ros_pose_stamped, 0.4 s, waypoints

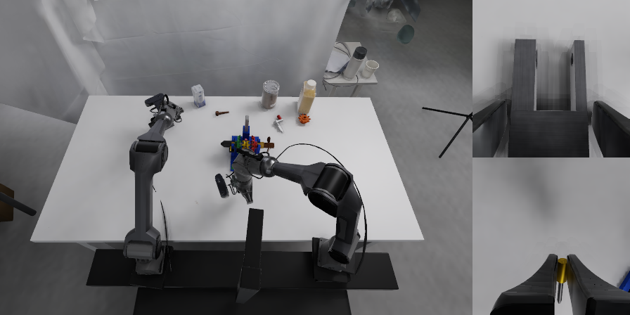R 224 -1 58, 8 1 -100, 96 28 8, 8. L 581 336 20, 45 32 -83, 57 -82 0, 67. Camera -173 38 927, 52 -2 -85, -1 -100 2
right_pose: {position: {x: 0.2243, y: -0.0015, z: 0.0577}, orientation: {x: 0.599, y: 0.800, z: 0.027, w: 0.028}}
right_gripper: {position: 0.0081}
left_pose: {position: {x: 0.5808, y: 0.3355, z: 0.0201}, orientation: {x: -0.914, y: -0.287, z: -0.275, w: 0.088}}
left_gripper: {position: 0.0669}

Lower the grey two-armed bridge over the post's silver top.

right_pose: {position: {x: 0.2697, y: -0.0055, z: 0.1022}, orientation: {x: 0.758, y: 0.636, z: 0.113, w: 0.091}}
right_gripper: {position: 0.0000}
left_pose: {position: {x: 0.5809, y: 0.3355, z: 0.0203}, orientation: {x: -0.913, y: -0.287, z: -0.275, w: 0.088}}
left_gripper: {position: 0.0667}
